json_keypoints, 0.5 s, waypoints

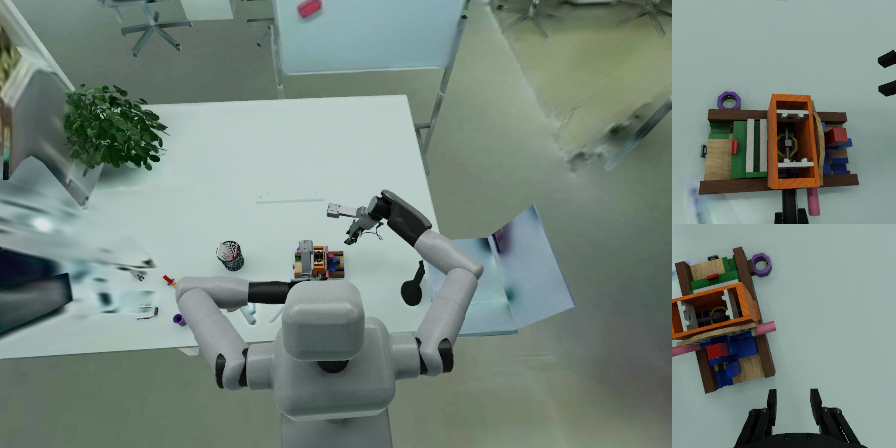R 510 -86 114, 11 37 -92, 96 -29 0, 33. L 365 34 61, 48 -16 -86, -3 -98 17, 16. Camera -170 4 1345, 51 -3 -86, -6 -100 0
{"right": {"points": [496.7, -130.5, 224.3, 485.0, -78.8, 113.4, 535.4, -93.9, 113.6]}, "left": {"points": [307.3, 53.7, 164.6, 364.5, 16.4, 64.3, 365.7, 51.4, 58.3]}}

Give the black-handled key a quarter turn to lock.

{"right": {"points": [496.7, -130.6, 224.2, 484.8, -78.9, 113.4, 535.7, -94.2, 113.6]}, "left": {"points": [307.3, 35.1, 166.3, 365.1, 22.9, 61.3, 365.9, 42.9, 61.4]}}
